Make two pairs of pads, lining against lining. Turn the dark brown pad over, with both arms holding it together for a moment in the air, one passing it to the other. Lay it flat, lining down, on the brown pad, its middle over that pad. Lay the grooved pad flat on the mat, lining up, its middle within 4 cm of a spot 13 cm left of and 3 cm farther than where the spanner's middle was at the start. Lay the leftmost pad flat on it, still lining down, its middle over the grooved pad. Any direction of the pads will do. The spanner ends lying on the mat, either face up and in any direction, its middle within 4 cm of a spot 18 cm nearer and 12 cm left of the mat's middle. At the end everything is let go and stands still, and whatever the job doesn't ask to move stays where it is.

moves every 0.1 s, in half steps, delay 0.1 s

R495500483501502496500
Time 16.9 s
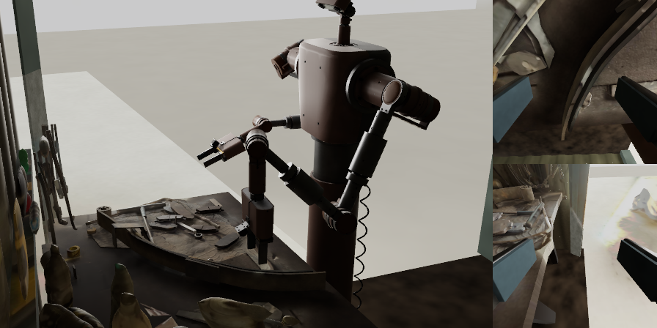C520 R455692788414538467465501594078e591665851 L505688591500600501468499595078e564668603

R494500464501502492500 L498498506
R483496428500504487500 L498498506
R478494403502508482500 L499500504
R472490382501510479500
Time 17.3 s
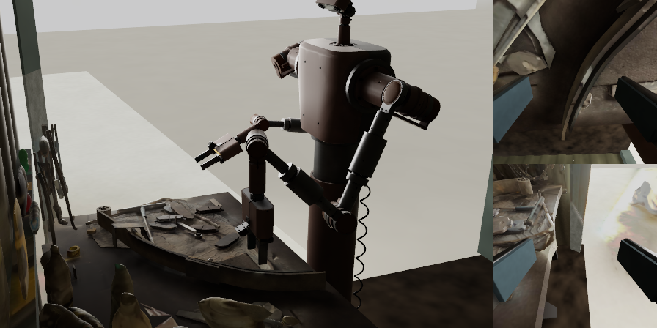C520 R452692779416546471467500595078e587672836 L505688591500600501468499595078e564668603

R469488374501510479500
R468486370500508477500
R469488368500508477500e399514355
R467486367502508477500e390504380
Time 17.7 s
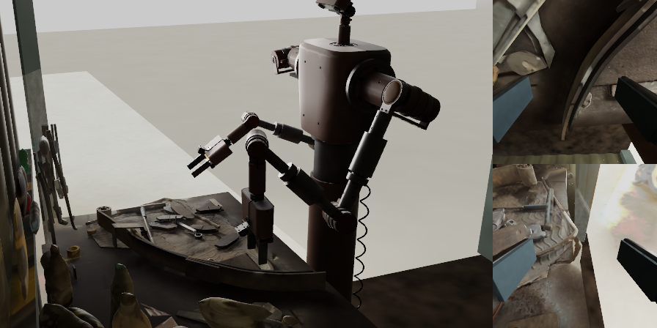C520 R447692760422559478474501597078e577680802 L505688591500600501468499595078e564668603

R466486369507506479500
R469484368504508478500
R468486370506506479500e339488444
R466486371507504479500e330474452
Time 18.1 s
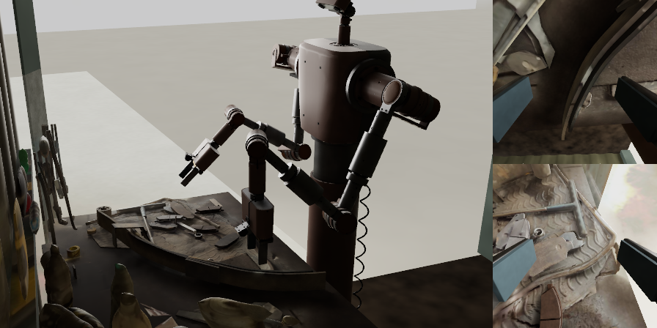C520 R440691731434574486483504598078e549678779 L505688591500600501468499595078e564668603

R464486375507504479500
R471508392507504481500
R478532409507506481500e393450466
R488542445505504487500e427470491
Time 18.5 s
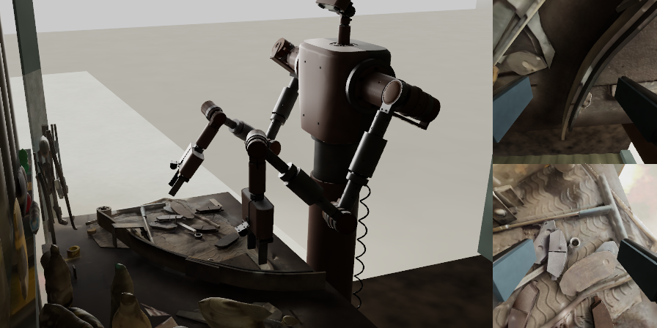C520 R434692709446584492489502599078e521671769 L505688591500600501468499595078e564668603

R492534474505500493500
R500522489
R502508494e492500505
R501502496e493502508
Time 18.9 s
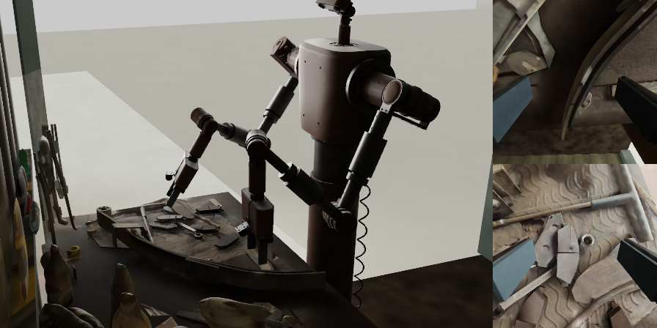C520 R432698704451587495490500600078e513668768 L505688591500600501468499595078e564668603

R501502496
R504502495
R504502495
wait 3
R499516496500500500483
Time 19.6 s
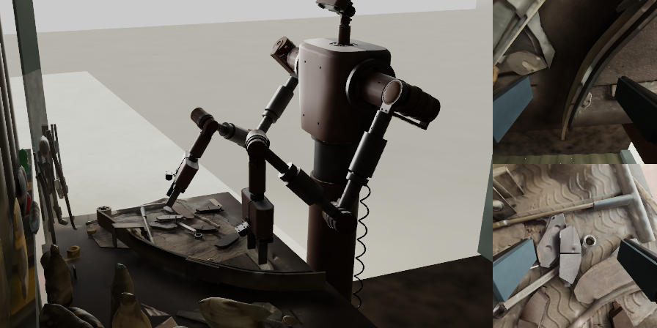C520 R432697704450587495490500600078e512668769 L505688591500600501468499595078e564668603

R497532490500502500483
R498556489500502500484e482506521
R498570489500500500488e477508530
R496556499502498501495
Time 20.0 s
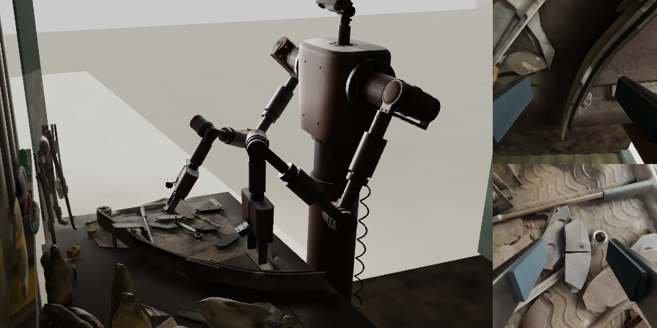C520 R433704701451587495492501600056e511668770 L505688591500600501468499595078e564668603

R499538502
R500518500500500500467e486502514
R500506500500500500467e483498511
R497498501502500501486
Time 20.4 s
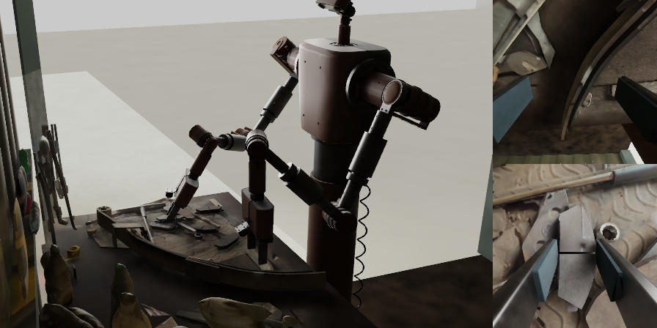C520 R432712701451587495491501600035e509669773 L505688591500600501468499595078e564668603

R500500500500500500486
R500500500500500500486
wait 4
R500480500
R500460500
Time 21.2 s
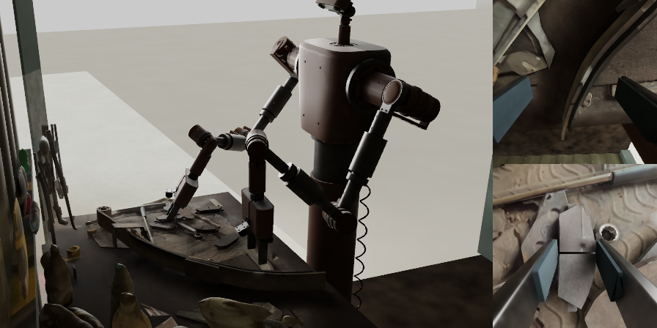C520 R432712701451587496491500600035e507669774 L505688591500600501468499595078e564668603

R502424490499492502490
R505396481499484502490e446472502
R514430456497464501490e443478516
R516474438499442502490
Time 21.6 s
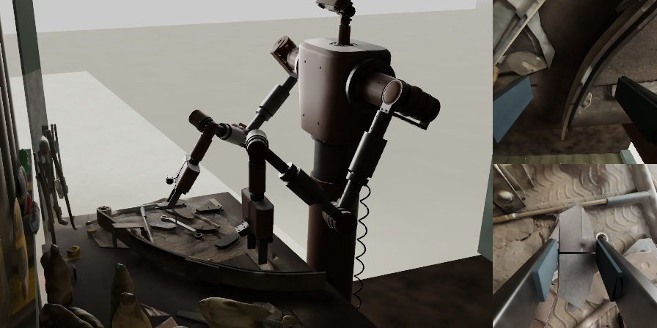C520 R434697698451587490481500598035e502666773 L505688591500600501468499595078e564668603

R524500432500436500490
R525502430500438500490
R523504430498438499490e463482514
R525504430498438499490e457476512
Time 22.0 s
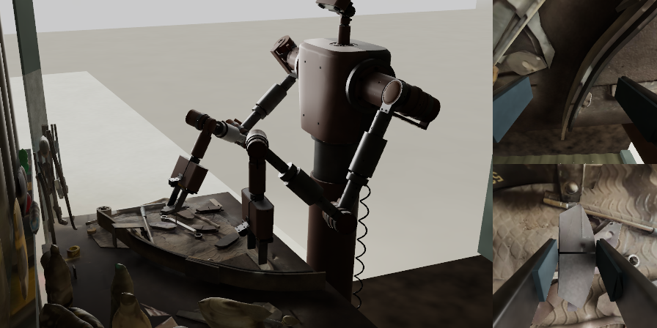C520 R439697684461587470439500579035e496664776 L505688591500600501468499595078e564668603

R522502433499438502490
R525504430500438500490
R525502430499440497490
R526500428499440497490
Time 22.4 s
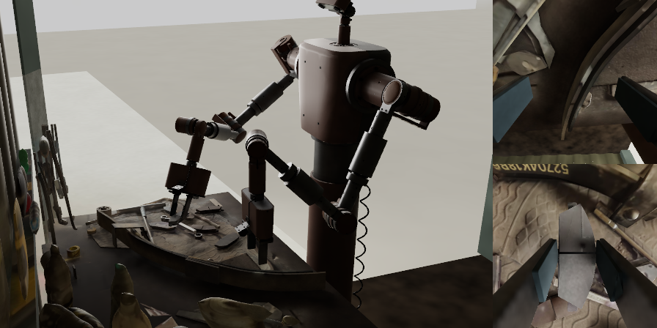C520 R444698670478587456409499542035e490658776 L505688591500600501468499595078e564668603

R522528438498448499490
R519554447499456497490
R509572474501478498490
R503578492
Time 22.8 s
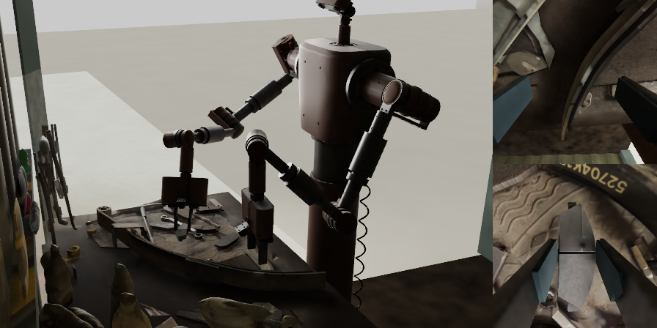C520 R448705658496587450400500507035e488652769 L505688591500600501468499595078e564668603

R503556499
R504536501
R501514498
R501504498
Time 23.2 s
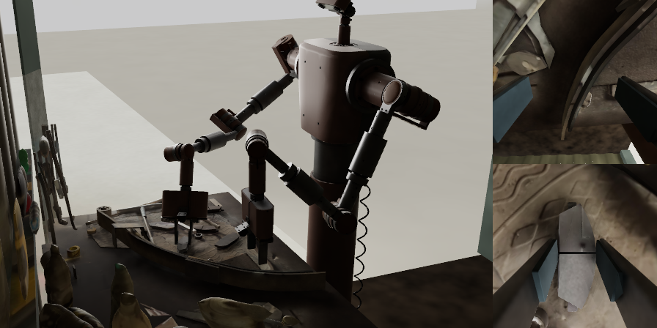C520 R448715658496587451400500507035e490653767 L505688591500600501468499595078e564668603

hold
hold
hold
R501500498500500500516
R502500501500500500516
